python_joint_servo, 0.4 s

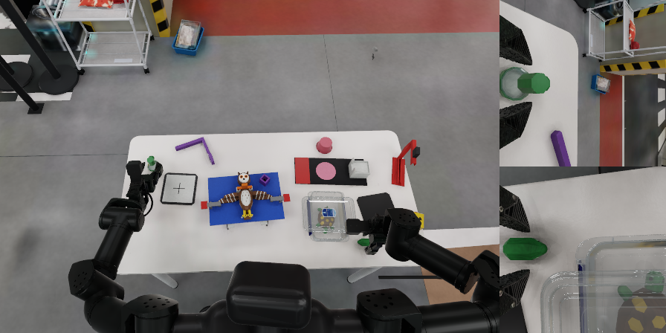R joints -45 -83 77 -118 -2 38 50, 312 -419 11, 1 0 -100, 100 -9 1, 48. L joints -31 49 -40 -70 61 12 9, 652 425 47, 87 2 -50, 2 -100 0, 48. Camera 1 41 1280, 45 -2 -89, -3 -100 1
right.servo_j([-0.790, -1.451, 1.336, -2.056, -0.039, 0.665, 0.878])
right.gripper.move(0.048)
left.servo_j([-0.549, 0.850, -0.690, -1.214, 1.062, 0.204, 0.160])
left.gripper.move(0.048)

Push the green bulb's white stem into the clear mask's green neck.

right.servo_j([-0.787, -1.449, 1.334, -2.048, -0.041, 0.652, 0.882])
right.gripper.move(0.000)
left.servo_j([-0.572, 0.826, -0.698, -1.171, 1.048, 0.198, 0.144])
